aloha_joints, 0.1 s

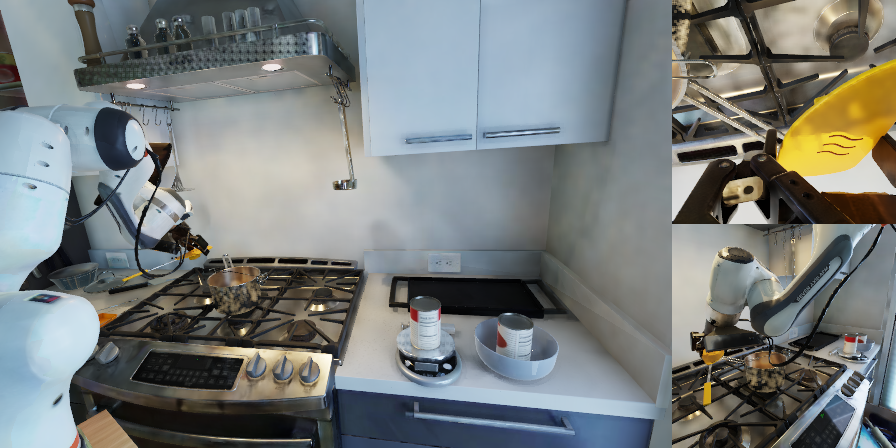R joints 36 28 10 -102 -56 156 77, 556 535 208, 57 19 -80, -22 97 8, 72. Camera -2 -563 566, 75 61 -25, 61 -79 -7
[0.622, 0.489, 0.177, -1.781, -0.975, 2.731, 1.349, 0.82]

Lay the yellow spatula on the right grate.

[0.525, 0.416, 0.207, -1.863, -0.909, 2.806, 1.212, 0.37]
